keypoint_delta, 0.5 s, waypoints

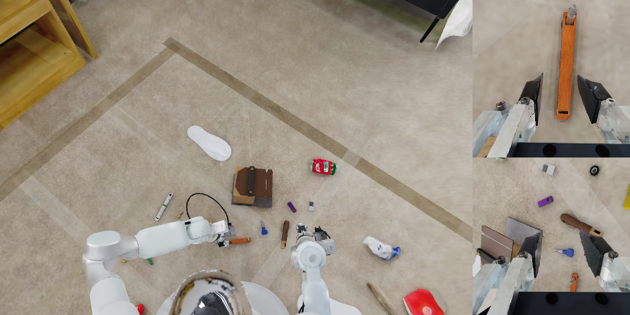R 285 1293 284, 11 87 47, 19 45 -87, 41. L -1 1479 287, 41 91 8, 19 0 -98, 38. Camera 1531, 2 90 43, 100 -2 0

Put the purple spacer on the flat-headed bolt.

R513576599524529454457508463 L337495560516494565459493547
